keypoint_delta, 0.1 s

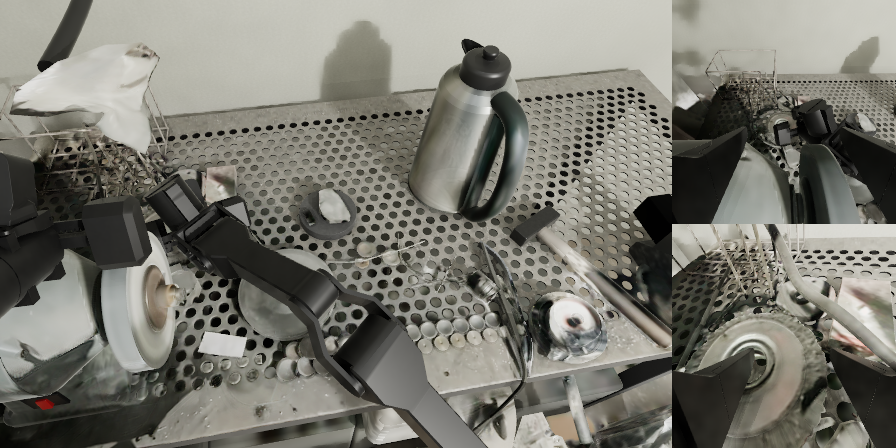R -268 629 442, -45 61 65, 87 13 48, 71. L -271 352 253, -11 56 82, 99 -1 14, 86. Camera 666, 1 82 57, 100 -1 0

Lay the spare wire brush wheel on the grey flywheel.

R500505499508502505493499497 L500500500500499500500499500
